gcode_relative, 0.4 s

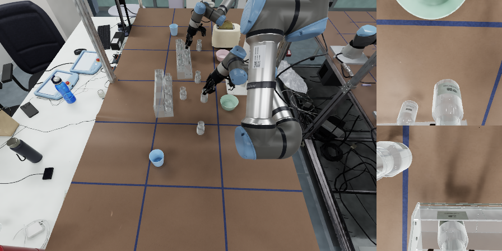R 428 -320 96, 34 2 -94, -8 100 0, 48. L 299 261 165, 50 0 -87, 1 100 0, 37. Camera 367 1110 1000, 2 -58 -82, -100 -3 -1

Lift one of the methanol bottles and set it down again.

T1 G91 G1 X-0.1 Y-0.3 Z-0.7 A0.0 B0.0 C0.0 S47.9
T2 G91 G1 X0.3 Y-0.1 Z-4.9 A0.0 B0.0 C0.0 S0.0
